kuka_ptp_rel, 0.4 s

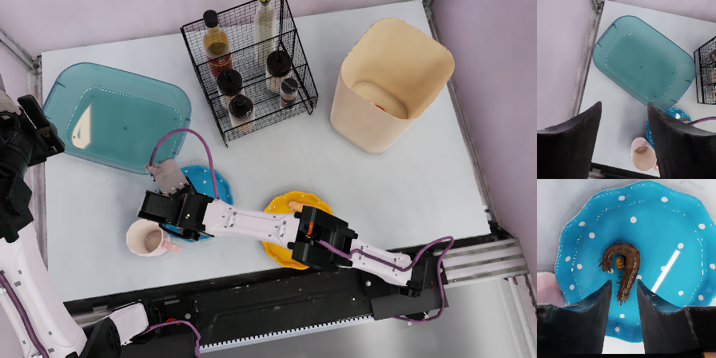R joints 66 142 122 -46 21 39, 256 186 36, 49 21 -84, 38 -93 -1, 29. L joints 9 85 112 -64 -1 -1, 352 371 385, 80 15 -58, 18 -98 0, 54. Camera 25 17 1046, 26 -4 -97, -17 -99 -1

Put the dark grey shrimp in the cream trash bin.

R: PTP_REL {A1 0.02, A2 0.12, A3 0.35, A4 -0.37, A5 0.00, A6 -0.05}
R: GRIP(29.2)
L: GRIP(54.4)
